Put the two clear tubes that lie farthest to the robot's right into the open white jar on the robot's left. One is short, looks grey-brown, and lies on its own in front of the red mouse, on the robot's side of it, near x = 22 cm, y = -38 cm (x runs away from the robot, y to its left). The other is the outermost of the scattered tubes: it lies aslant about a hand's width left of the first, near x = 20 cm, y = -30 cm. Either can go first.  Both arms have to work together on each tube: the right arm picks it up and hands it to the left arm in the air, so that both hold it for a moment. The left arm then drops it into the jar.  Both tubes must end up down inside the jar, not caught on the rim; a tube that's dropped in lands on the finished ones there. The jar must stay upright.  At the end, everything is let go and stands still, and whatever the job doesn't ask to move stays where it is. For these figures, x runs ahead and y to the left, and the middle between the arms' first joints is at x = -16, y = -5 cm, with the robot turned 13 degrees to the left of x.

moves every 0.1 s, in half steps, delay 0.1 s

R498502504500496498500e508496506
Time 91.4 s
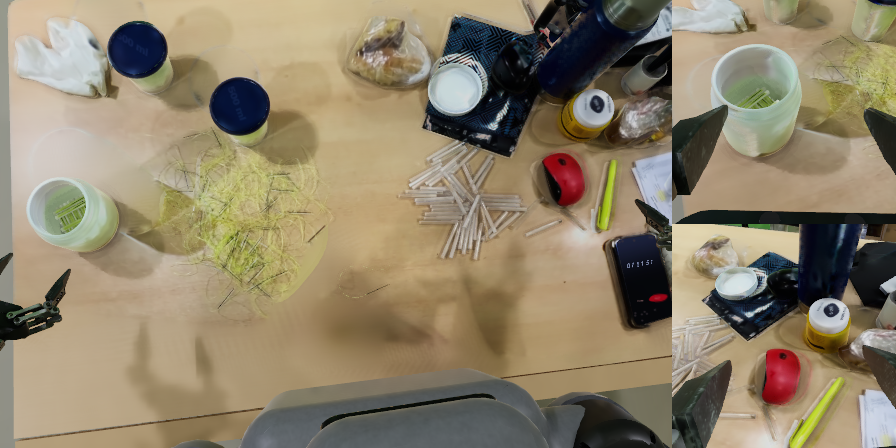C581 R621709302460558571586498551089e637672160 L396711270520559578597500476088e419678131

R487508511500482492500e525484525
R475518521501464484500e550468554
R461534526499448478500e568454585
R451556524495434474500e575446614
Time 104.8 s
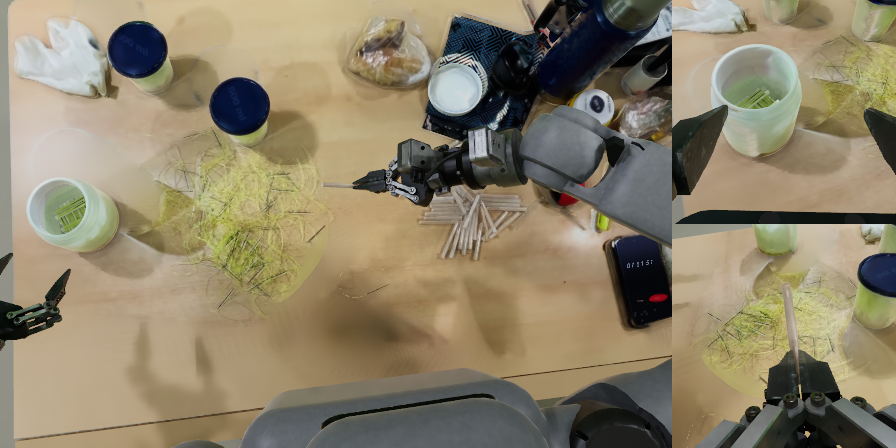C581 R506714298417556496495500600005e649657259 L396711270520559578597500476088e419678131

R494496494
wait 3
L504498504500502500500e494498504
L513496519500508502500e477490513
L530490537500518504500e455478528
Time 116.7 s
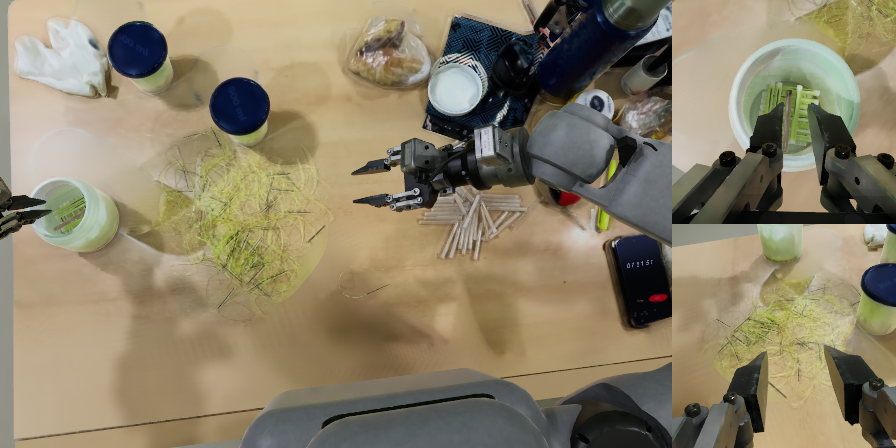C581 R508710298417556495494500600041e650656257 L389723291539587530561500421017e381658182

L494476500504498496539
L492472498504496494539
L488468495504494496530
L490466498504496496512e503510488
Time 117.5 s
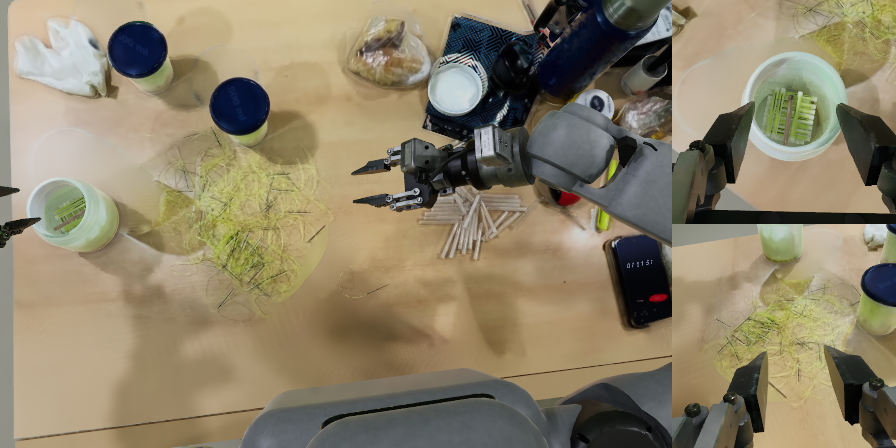C581 R508710298417556495494500600041e650656256 L387714290542584535565500424056e382659179

hold
R510504504500502500500e504500490
R537516522502508496500e513502471
R580534544502518490500e527504441
R621548558501528486500e536506410
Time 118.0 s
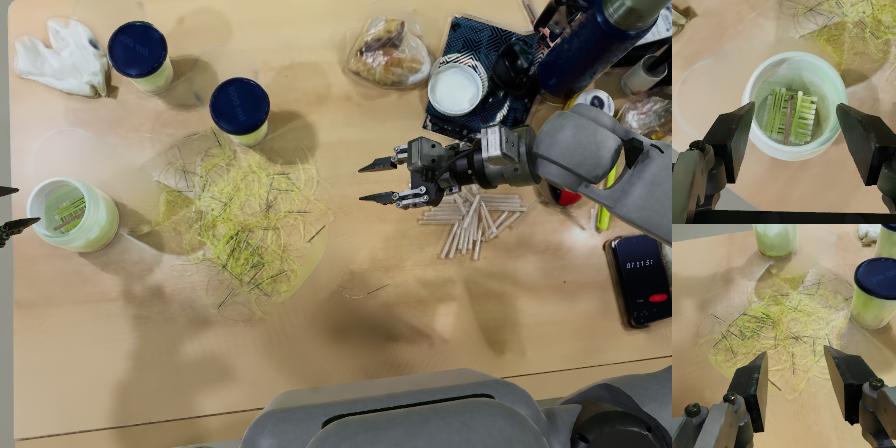C581 R513711301418557499497499600041e652656252 L387714290541584535565500424056e382659179

R659562559499534484500e539508384
R690572551497540480500e534508363
R715578536495544478500e525506349
R728580509493546478500e513506338
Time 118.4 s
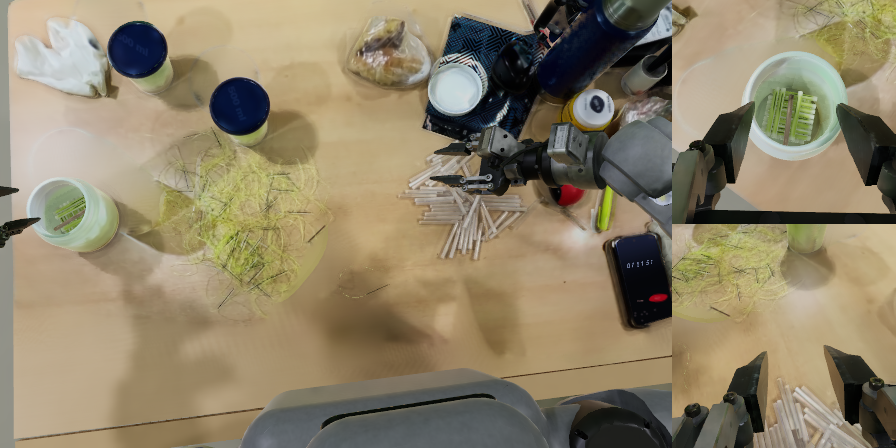C581 R551726312430569519524497597041e658657226 L387713290541584535565500424056e382659179

R731580483491548478500e500508336
R720576456487546477500e485506343
R701570435485542481500e475504357
R674562424487538485500e466502372
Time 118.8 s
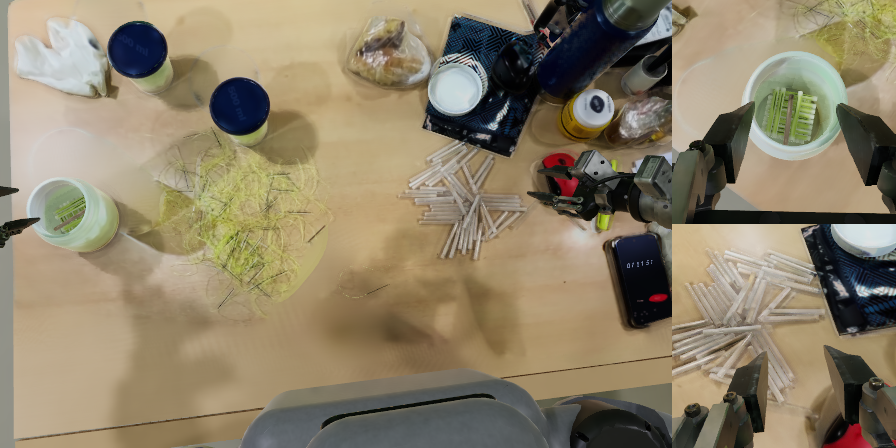C581 R595741305450581531551498586041e657658198 L387713290541584535565500424056e382659179

R642552422487532487500e465502392
R603540429488524489500e470500421
R560524455494516494500e478500451
R523510477496508498500e489498477
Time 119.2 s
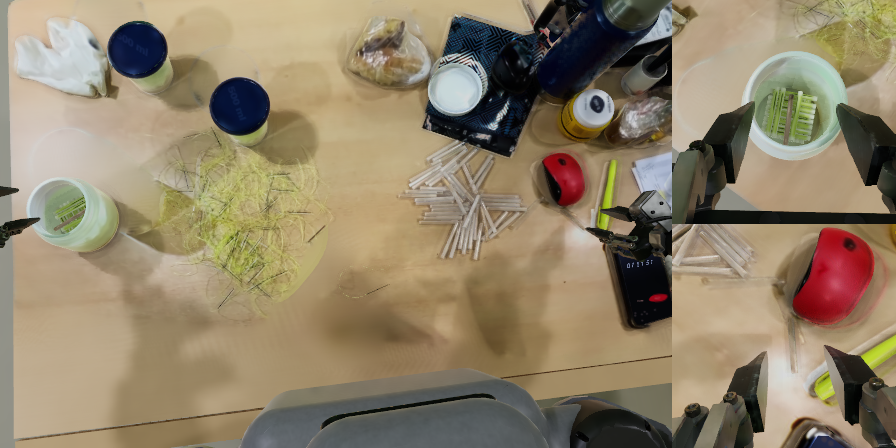C581 R617748293462586534565499576041e652659181 L387713290541584535565500424056e382659179

R504504492
hold
hold
hold
R496512500500500500476
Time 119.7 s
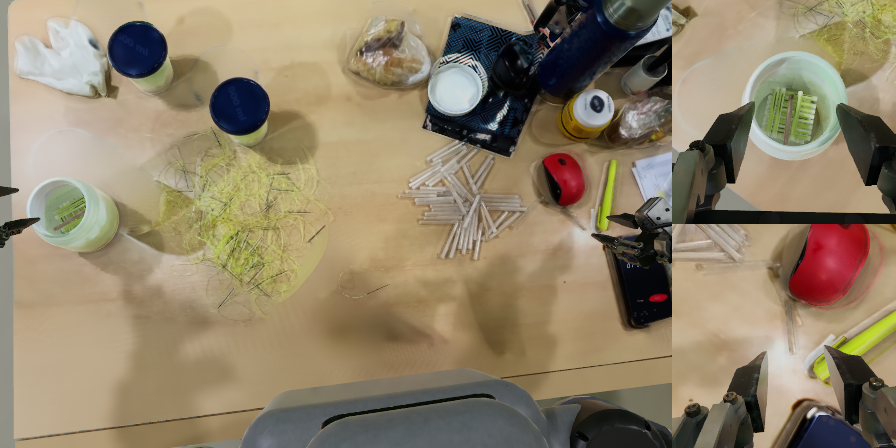C581 R617749292463587533566500575041e651659180 L387713290541584535565500424056e382659179

R494520502500500500476
R492522502500500502482
R494520504500500502494
R496520504e507488516
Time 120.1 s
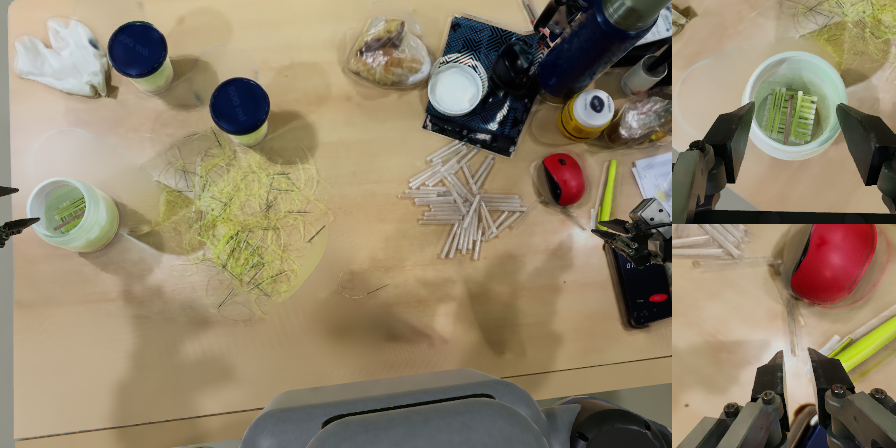C581 R616753292462586533566500575017e652658181 L387713290541584535565500424056e382659179

R494518504e507486516
R496518500
R496516500
R498512500
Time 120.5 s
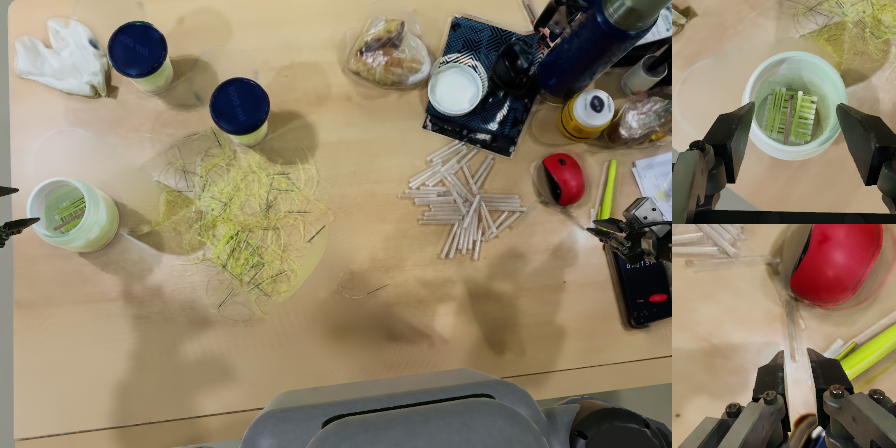C581 R615755293462586533566500575017e653657183 L387713290541584535565500424056e382659179

R498510500
R498510502
R498510502
R498510504
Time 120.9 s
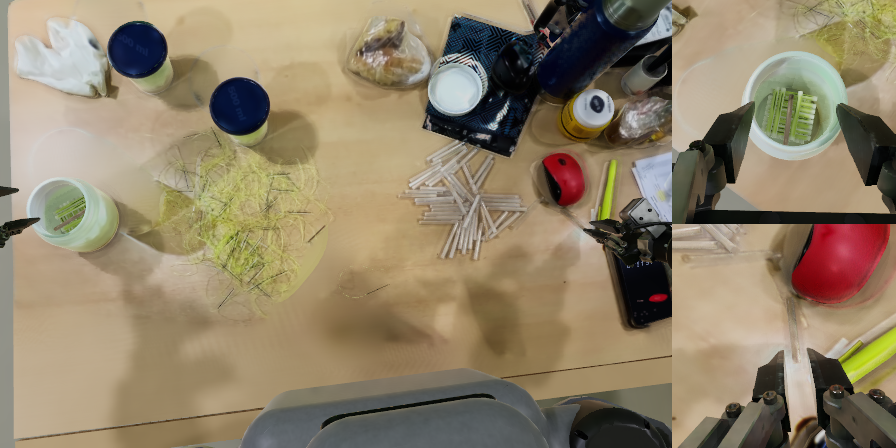C581 R615757293462587533566500575017e653657184 L387713290541584535565500424056e382659179

R498510504
R496510504
R496510502
R496510502
